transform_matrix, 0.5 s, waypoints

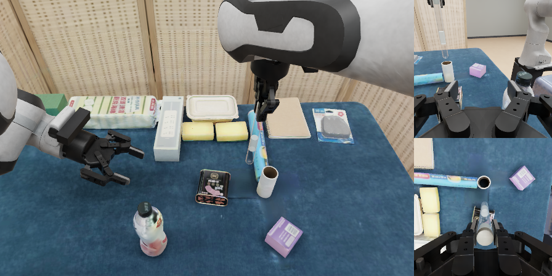R 502 -91 340, 0 0 -100, -99 -15 0, 21. L 407 195 222, -19 -95 -26, -98 18 3, 72. Camera -9 -3 799, 67 4 -74, 8 -100 2
right matrix: 0.152 -0.988 -0.003 0.502 -0.988 -0.152 0.003 -0.091 -0.003 0.003 -1.000 0.340; gripper: 0.021
left matrix: -0.015 -0.983 -0.185 0.407 -0.262 0.183 -0.948 0.195 0.965 0.034 -0.260 0.222; gripper: 0.072

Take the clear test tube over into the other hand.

right matrix: 0.148 -0.989 -0.002 0.495 -0.989 -0.148 -0.005 0.000 0.004 0.003 -1.000 0.330; gripper: 0.000
left matrix: 0.034 -0.999 0.022 0.460 -0.419 -0.034 -0.907 0.100 0.907 0.021 -0.420 0.273; gripper: 0.047
